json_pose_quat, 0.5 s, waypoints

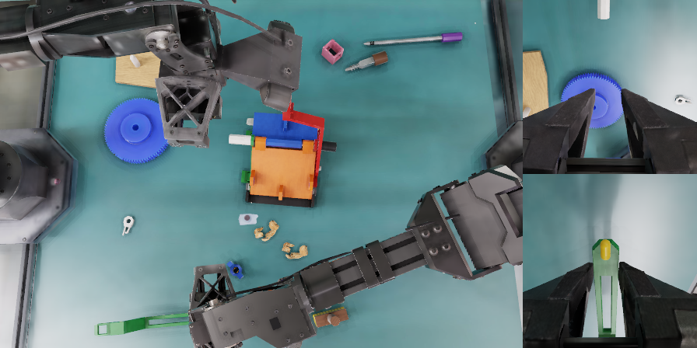R -219 111 49, -3 22 -97, -99 -11 1, 17. L 62 90 246, 0 -2 -100, -100 7 0, 17. Camera -156 -7 792, 22 4 -97, 0 -100 -5
{"right": {"position": [-0.219, 0.111, 0.049], "rotation": [0.073, -0.739, 0.664, 0.087], "gripper": 0.017}, "left": {"position": [0.062, 0.090, 0.246], "rotation": [0.004, 0.682, -0.732, 0.007], "gripper": 0.017}}

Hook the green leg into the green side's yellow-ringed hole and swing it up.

{"right": {"position": [-0.218, 0.110, 0.047], "rotation": [0.073, -0.740, 0.664, 0.087], "gripper": 0.000}, "left": {"position": [-0.005, 0.133, 0.220], "rotation": [-0.149, 0.579, -0.764, 0.243], "gripper": 0.021}}
